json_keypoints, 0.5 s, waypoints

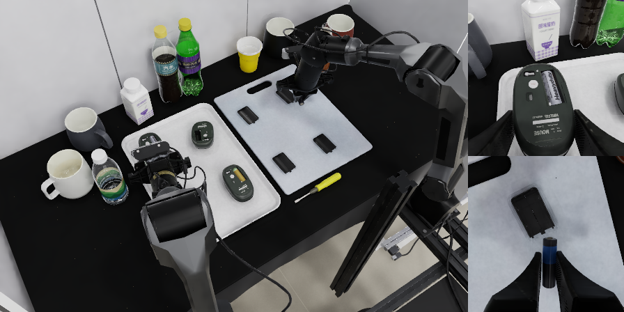R 395 -203 59, 21 -8 -97, -37 -93 -1, 13. L 425 210 50, 85 -20 -49, -22 -97 0, 58. Camera -196 373 952, 48 -30 -83, -53 -85 0
{"right": {"points": [369.4, -194.2, 176.0, 401.0, -187.8, 59.3, 388.8, -218.7, 59.0]}, "left": {"points": [323.5, 233.5, 108.9, 416.6, 172.1, 50.0, 434.1, 248.0, 49.9]}}

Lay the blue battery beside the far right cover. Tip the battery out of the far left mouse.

{"right": {"points": [408.7, -243.0, 161.7, 441.2, -232.6, 46.2, 441.3, -252.6, 46.2]}, "left": {"points": [323.5, 233.5, 108.9, 421.2, 192.2, 49.9, 429.4, 227.9, 49.9]}}
